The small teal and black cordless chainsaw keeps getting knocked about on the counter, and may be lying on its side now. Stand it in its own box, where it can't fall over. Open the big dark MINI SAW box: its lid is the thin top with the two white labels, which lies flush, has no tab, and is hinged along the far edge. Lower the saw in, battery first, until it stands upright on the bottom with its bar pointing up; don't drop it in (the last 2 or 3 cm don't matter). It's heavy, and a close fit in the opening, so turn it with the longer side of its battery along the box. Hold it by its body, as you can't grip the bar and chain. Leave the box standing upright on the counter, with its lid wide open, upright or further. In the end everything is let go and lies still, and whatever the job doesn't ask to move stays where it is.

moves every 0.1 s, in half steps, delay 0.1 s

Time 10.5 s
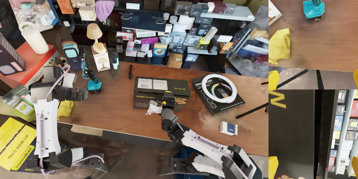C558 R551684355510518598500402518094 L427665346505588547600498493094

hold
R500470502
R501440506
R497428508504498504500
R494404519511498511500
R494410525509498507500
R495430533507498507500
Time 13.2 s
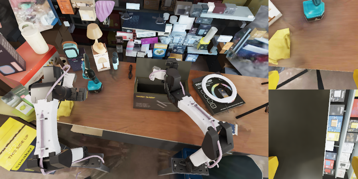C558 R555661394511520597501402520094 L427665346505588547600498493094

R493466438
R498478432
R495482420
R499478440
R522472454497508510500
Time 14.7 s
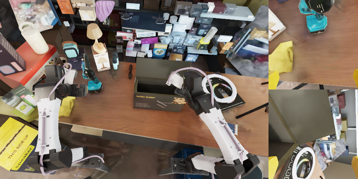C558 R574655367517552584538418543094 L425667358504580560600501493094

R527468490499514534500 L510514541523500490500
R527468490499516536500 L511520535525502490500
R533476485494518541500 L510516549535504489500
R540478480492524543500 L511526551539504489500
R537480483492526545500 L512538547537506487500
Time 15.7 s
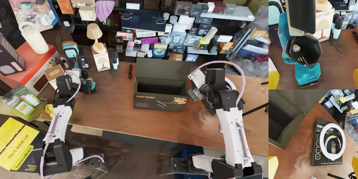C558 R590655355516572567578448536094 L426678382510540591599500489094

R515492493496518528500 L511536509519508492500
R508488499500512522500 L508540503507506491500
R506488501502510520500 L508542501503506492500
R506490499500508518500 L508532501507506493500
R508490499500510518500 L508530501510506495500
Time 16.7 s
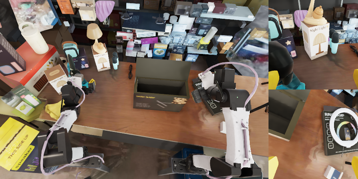C558 R595656349512580559591467525094 L428684386515516597599502484094

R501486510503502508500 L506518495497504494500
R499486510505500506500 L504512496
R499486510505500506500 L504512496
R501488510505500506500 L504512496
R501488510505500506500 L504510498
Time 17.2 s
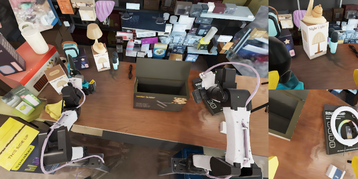C558 R595656348511580559592470524094 L428686386517516597599500483094

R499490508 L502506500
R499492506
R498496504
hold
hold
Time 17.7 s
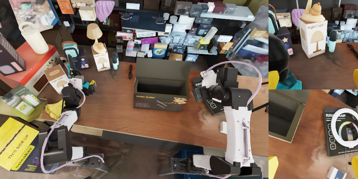C558 R595655349509579560593471523094 L429687386518516597598499482094

hold
L484498483
L471496468
L453490468500498502500
L450476476504500504500
L467474487506502503500
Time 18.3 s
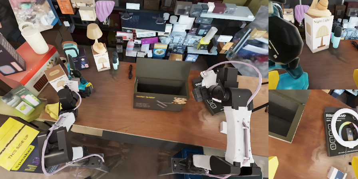C558 R595655350509579560593471523094 L421690382515519597599496486094

L473476494507504505500
L476478500507504505500
L470478505507504505500
L477478508507504505500
L481474512507504507500
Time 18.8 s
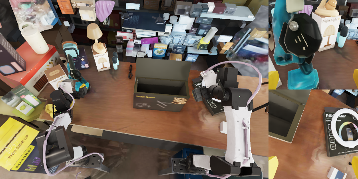C558 R595655350509579560593471523094 L413691380514520597599495487094

L483466516509504507500
L481464516509504507500
L481466516509504507500
L483466516509504509500
L483466516509502509500
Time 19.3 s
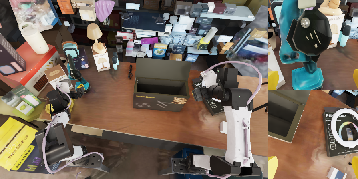C558 R595655350509579560593471523094 L410691381514520597599494486094

L487466513509502509500
L491464513509502507500
L495464512509502507500
L495466512509502507500
L495468512509502507500
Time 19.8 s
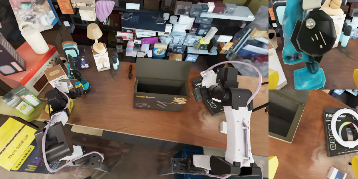C558 R595655350509579560593471523094 L409691381515519597599494486094

L495468512509502507500
L497474508507502507500
L498486504
L500494502
hold
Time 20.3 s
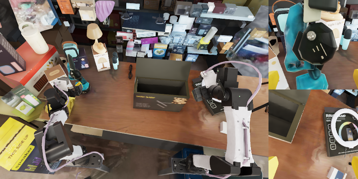C558 R595655350509579560593471523094 L408687383515516597599498485094

hold
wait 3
L500496518500492498500
L499494538500484498500
L497498553498484498500
L497506556498486498500
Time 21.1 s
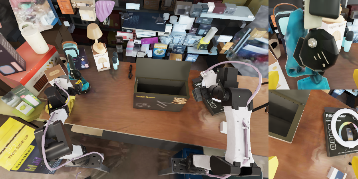C558 R595655350509579560593471523094 L408686387513516598599500487094

L494508551498488498500
L498508544498490496500
L499504538500492496500
L500502524502494496500
L502504520500494496500
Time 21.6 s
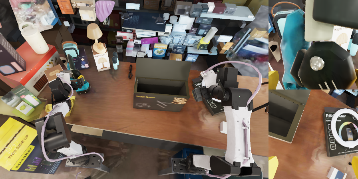C558 R595655350509579560593471523094 L408687395510517598599500490094

L502504520
L500504522
L500506522500494498500
L500508522500494496500
L498508522500494496500
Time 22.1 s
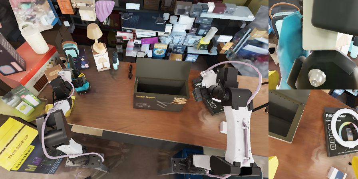C558 R595655350509579560593471523094 L408687399510516598599500490094

L497504514500494496500
L499502508
L499500506
L499502506
L499502506
L499502506
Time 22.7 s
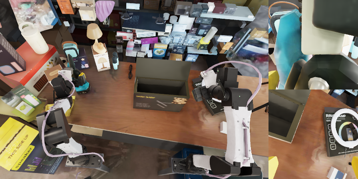C558 R595655350509579560593471523094 L408687401510516598600500490094

L498502504
hold
hold
L500500500500500500460
L502500500500500500460
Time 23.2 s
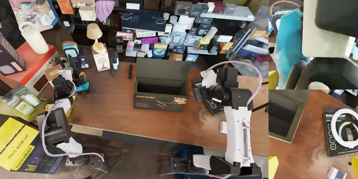C558 R595655350509579560593471523094 L409688401509516598600499492088

L494500499498498502460
L494500499500498500460
L494500499500498500460
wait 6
L498486498
L500470498
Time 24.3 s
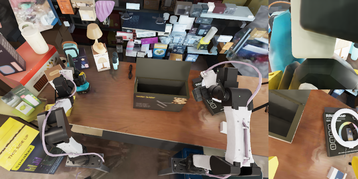C558 R595655350509579560593471523094 L410688402509516598600499491082

L504444496
L509418491
L523392482506500501490
L538364479512502503490
L564344472520506504490
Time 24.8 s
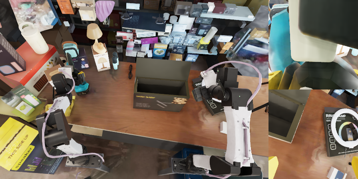C558 R595655350509579560593471523094 L409687401506528596600496494082

L560346479529510506490
L553348487535512505490
L541348492539514505490
L536348493541512506490
L536348493541514506490
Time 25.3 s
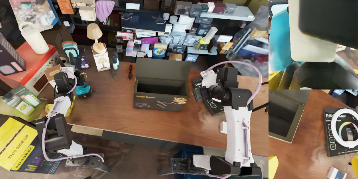C558 R595655350509579560593471523094 L412687398504535594600495497082

L536348493541514506490
L534352493539512507490
L527356492539512507490
L546342480535510509490
L569348468527508508490
L589370458519508506490
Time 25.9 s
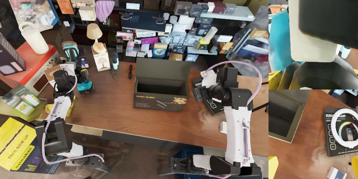C558 R595655350509579560593471523094 L419674398510525596600495491082

L595402458510506505490
L587430462502502502490
L573444465498496502490
L563440468500492504490
L559428469505490506490
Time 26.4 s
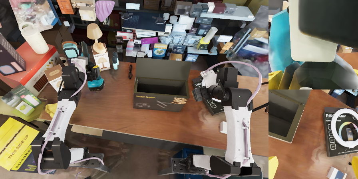C558 R595655350509579560593471523094 L444656389523523594597496477082

L559414467508488505490
L559406465510488503490
L559408465510490503490
L557416465508488501490
L557424469506488501490
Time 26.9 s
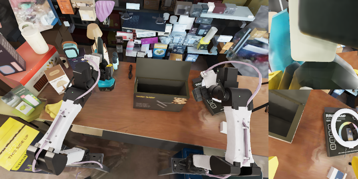C558 R595655350509579560593471523094 L465642381529524593596498471082

L550440478504486504490
L545454490502484504490
L535476505499482506490
L540500519495480508490
L550518524491480511490
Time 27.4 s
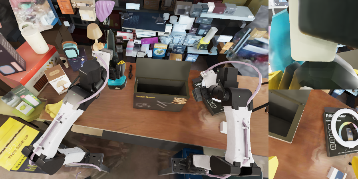C558 R595655350509579560593471523094 L481624371535517592594496465082

L553528527489482513490
L560530525491484511490
L562524523493484511490
L554522521495482510490
L558526523497482508490
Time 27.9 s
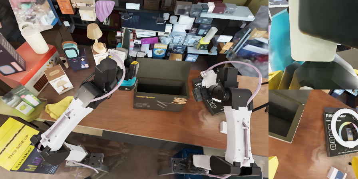C558 R595655350509579560593471523094 L496622368537520591593497463082

L562532525497482510490
L557538527495480512490
L563542527493482513490
L566544524493482515490
L558542525495480512490
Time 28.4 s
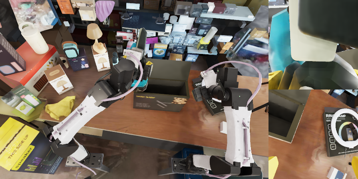C558 R595655350509579560593471523094 L512620366539519590592496461082

L556542525497480512490
L546542526497480512490
L538544527497478514490
L523544528497478514490
L517544529497478514490
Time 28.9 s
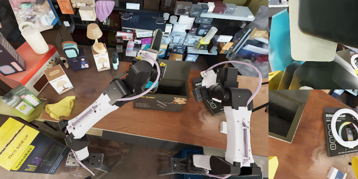C558 R595655350509579560593471523094 L526620365541520589591495459082

L513544529497478516490
L513542529499478516490
L513544529499478514490
L512548527497480516490
L514550527497480516490
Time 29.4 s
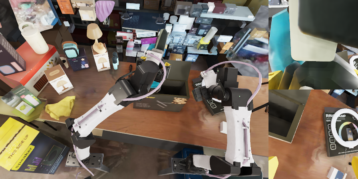C558 R595655350509579560593471523094 L529620365540519590591495460082

L514550527497480516490
L512550527497480516490
L504550528497480516490
L498550528497480516490
L494548529497480516490
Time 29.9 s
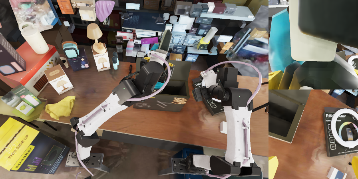C558 R595655350509579560593471523094 L533620364540519589591495460082

L494548529497480516490
L494548529497480516490
L494544527497482514490
L494534521499484512490
L489516513501488508490
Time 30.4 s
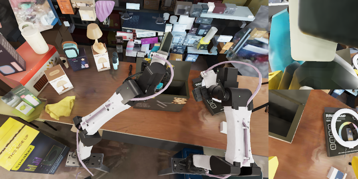C558 R595655350509579560593471523094 L533625367536522591593499464082

L485502507502492504490
L486498503502494502490
L492498501
L494500501
hold
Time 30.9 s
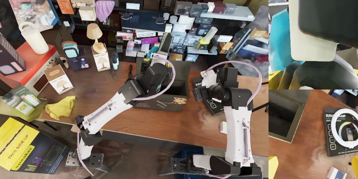C558 R595655350509579560593471523094 L532626368531522593595501468082

hold
hold
hold
L496496496
L496494496
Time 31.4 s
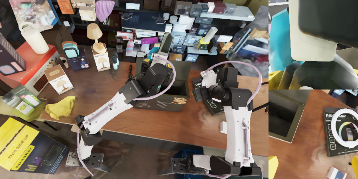C558 R595655350509579560593471523094 L533627368530523593595502468082

L496492496
L496492496
L495488494
L495488494
L496492500
L496496504500502498490
L499500508
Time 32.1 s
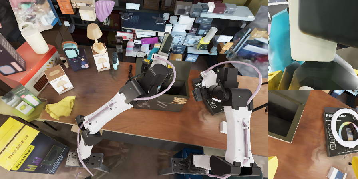C558 R595655350509579560593471523094 L533628368531523592595502468082

L499502510498502498490
L497506514
L497508516496500498490
L502512518
L505512516
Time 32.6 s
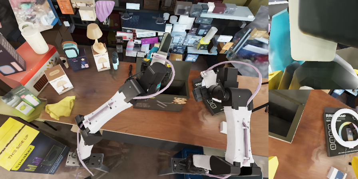C558 R595655350509579560593471523094 L532628370531524592594502467082

L510512517
L512514519
L514518521496500498490
L514524523
L516528525
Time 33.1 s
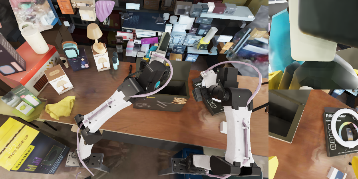C558 R595655350509579560593471523094 L531629372531525592594501467082

L518526524
L520530524
L522536526
L525542528
L525548530494500503490
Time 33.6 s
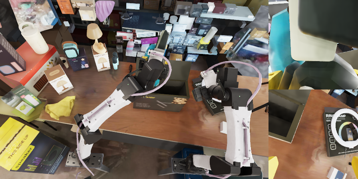C558 R595655350509579560593471523094 L530627374531523592595499468082

L527556532492502505490
L527558532493502507490
L529560534493502507490
L531562531493502507490
L533562533493502507490
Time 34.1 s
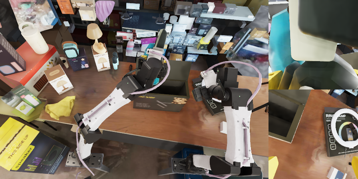C558 R595655350509579560593471523094 L529628376531522592595498468082

L533568533493502507490
L533568535493502507490
L533572535493502509490
L533572531493502509490
L533572527493502507490
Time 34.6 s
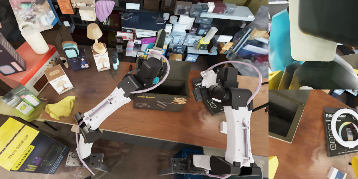C558 R595655350509579560593471523094 L530631379531522593595498469082

L530572523491504507490
L528566520493504507490
L523566516493504507490
L521572512489504507490
L521578508487504507490
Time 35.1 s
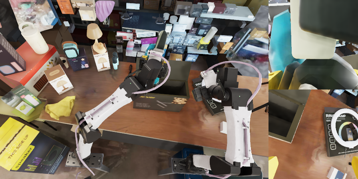C558 R595655350509579560593471523094 L531633380531519593595499469082

L523582508487504507490
L525582510487504509490
L527582512485504509490
L527582514485504511490
L529582513485504511490
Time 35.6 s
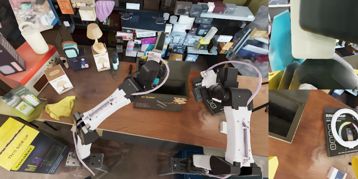C558 R595655350509579560593471523094 L530633380531518593595498469082

L529582513485504511490
L529582513485504511490
L527580514485504511490
L527578514485502511490
L527576514485502509490
L525574514485502509490
L523572512487502509490
L523570512487502509490
L500500500500500500490
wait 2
L502504500
L502498498
L502490496
L501488492
L503486488
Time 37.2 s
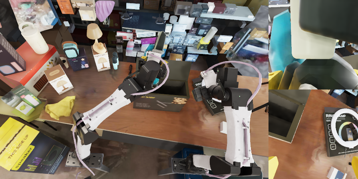C558 R595655350509579560593471523094 L530633379532518593595498468082

L501486490
L503484486
L504484480
L504484480
L502484482
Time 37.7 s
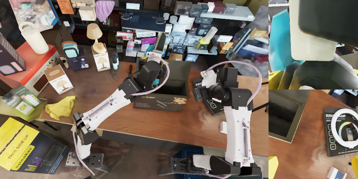C558 R595655350509579560593471523094 L530633378531519593595499468082

L503482484
L503482486
L501482486
L501482488
L501480488
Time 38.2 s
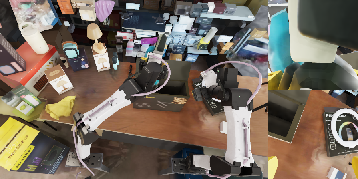C558 R595655350509579560593471523094 L531633378530519593595500469082

L501480490
L499480494501500494490
L500480496503500494490
L500480498503500494490
L500480498503500494490
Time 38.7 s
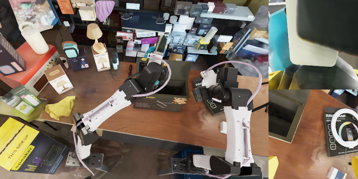C558 R595655350509579560593471523094 L531634377530521593595500469082

L500480498503500494490
L500482498503502494490
L500482498504502496490
L500482498
L498474498
L498466498
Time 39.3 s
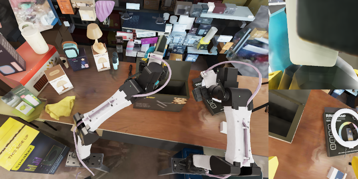C558 R595655350509579560593471523094 L531634377529521593595500470082

L497462492504502496490
L495456486505502493490
L492458481505502493490
L492458475505502493490
L492456473507502493490
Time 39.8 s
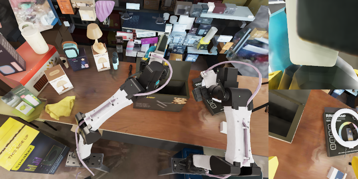C558 R595655350509579560593471523094 L531634377529522593595500470082

L490458475508502495490
L488458477508502495490
L484456483508500497490
L471448492512496499490
L458442500514492501490
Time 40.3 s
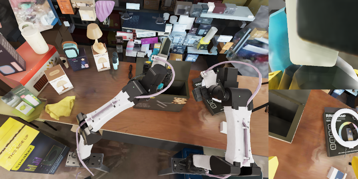C558 R595655350509579560593471523094 L536636373534525590594496465082

L454436498516490501490
L456436498516490499490
L458438498514492499490
L461442495512494497490
L467448489510496495490
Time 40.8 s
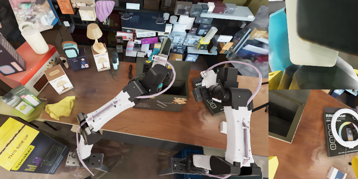C558 R595655350509579560593471523094 L536636374532524592594500467082

L471450489507498493490
L477458490505498493490
L486476495
L498496502
L510510505
